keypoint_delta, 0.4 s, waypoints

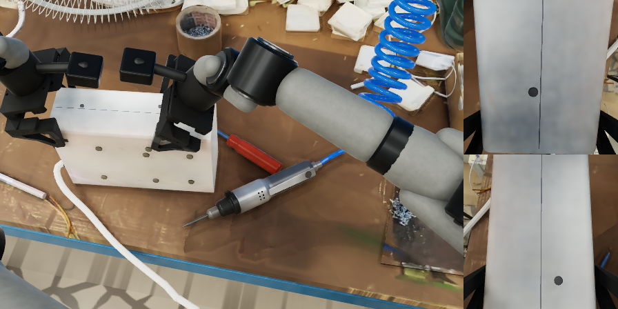R -101 707 472, -58 82 6, 7 -2 100, 89. L -251 713 482, 29 96 -2, -5 0 -100, 89. Camera 862, 0 86 50, 100 0 0

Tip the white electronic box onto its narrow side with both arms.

R506492501500500492502504501 L500490501499499494505499503
